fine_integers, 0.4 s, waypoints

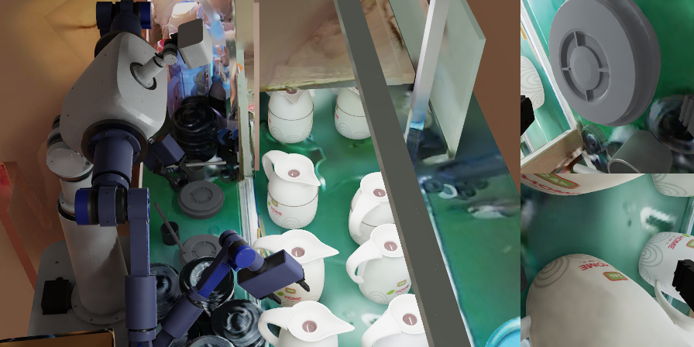R 437 -431 156, 56 -1 -83, 83 -1 56, 82. L 130 92 88, 55 -31 -78, -68 38 -63, 82. Camera 271 -1568 1774, 5 70 -71, 100 -7 0
43694,-43145,15627,18864,18701,5747,8200,12978,9173,8767,-13553,23119,-8227,8177

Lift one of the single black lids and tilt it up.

43694,-43145,15627,18864,18701,5747,8200,14204,8500,7297,-13979,23684,-7321,8176
